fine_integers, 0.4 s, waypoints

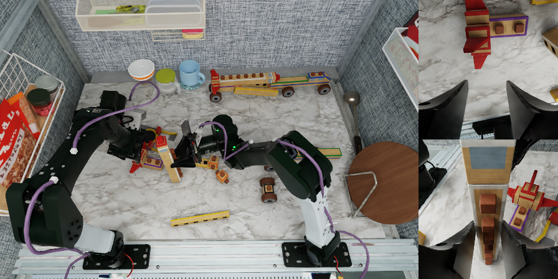R 271 134 129, -24 97 -3, 97 24 -5, 32. L 284 271 128, 26 -11 -96, -29 -96 3, 49. Camera -117 3 859, 54 1 -84, -1 -100 -2
27075,13447,12898,-10763,-13061,-9726,3227,28363,27119,12849,30075,-4319,4253,4916

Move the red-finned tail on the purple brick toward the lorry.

27082,13471,15754,-10111,-13201,-10272,0,28644,27865,9694,30584,-3769,4048,4976
